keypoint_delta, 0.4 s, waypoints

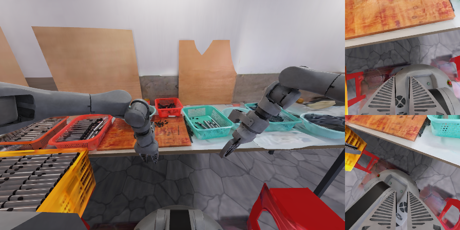R 239 462 497, -39 91 11, 80 28 53, 27. L -114 535 527, 3 97 26, 99 1 -13, 35. Base. Camera 606, 0 46 89, 100 1 0

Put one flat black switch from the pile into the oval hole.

R500500500496498497503501502 L500500500504500499496500501 B519502496
